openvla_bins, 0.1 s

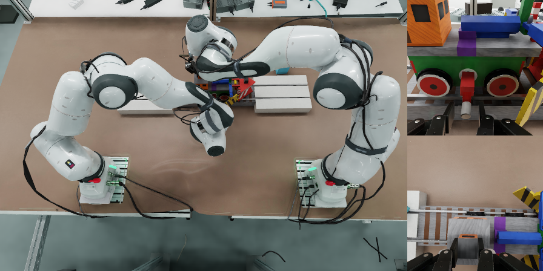R -12 -285 1117, 2 22 97, 100 -4 -1, 29. L 52 -155 1231, 1 -63 78, 100 -1 -2, 36. Camera 1157, -2 -36 -93

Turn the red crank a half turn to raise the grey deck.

128 128 128 128 128 128 84 128 128 128 128 128 128 104
